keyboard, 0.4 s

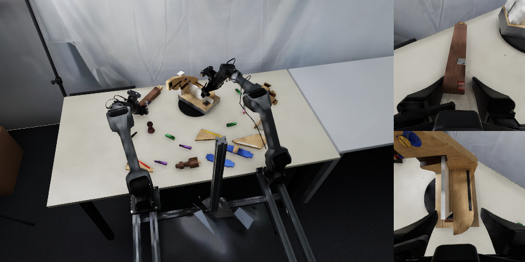R 65 1037 1122, -38 88 27, 64 3 77, 93. L -312 1130 1077, 33 70 63, 89 -1 -46, 54. Camera 1146, 0 78 63, 100 0 0

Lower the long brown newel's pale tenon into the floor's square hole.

R> x1 L> d2 r1 w6 i3 e2 l2 x1
